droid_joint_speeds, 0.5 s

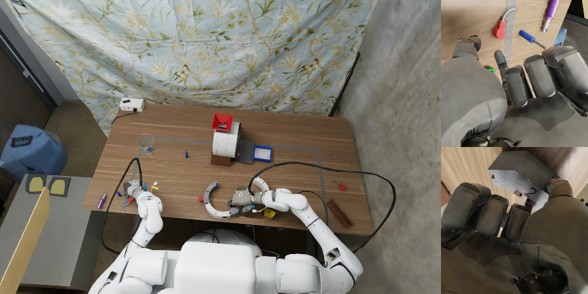R joints -52 -54 -26 -115 -49 41 27, 358 -64 38, 2 3 -100, -51 -86 -4, 33, tips -37 -151 234, -35 -196 235, -9 -152 134, 12 -153 130, 32 -157 124. L joints 80 38 7 -131 103 46 -67, 377 431 68, -18 32 -93, 68 72 11, 26, tips -53 150 227, -52 186 228, -23 155 127, -2 156 126, 18 164 119. Camera -106 5 1329, 54 2 -84, 6 -100 1

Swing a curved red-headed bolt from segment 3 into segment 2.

[0.00, 0.00, 0.00, 0.00, 0.00, 0.00, 0.00, 1.00, 0.000, 0.000, 0.000, 0.000, 0.000, 0.000, 0.000, 0.000, 0.000, 0.000, 0.000, 0.000, 0.000, 0.000, 0.000, -0.15, -0.21, -0.06, 0.17, 0.19, 0.00, -0.13, 0.64, -0.003, -0.006, 0.002, -0.002, 0.006, 0.001, 0.000, 0.000, 0.000, 0.000, 0.000, 0.000, 0.000, 0.000, 0.000]
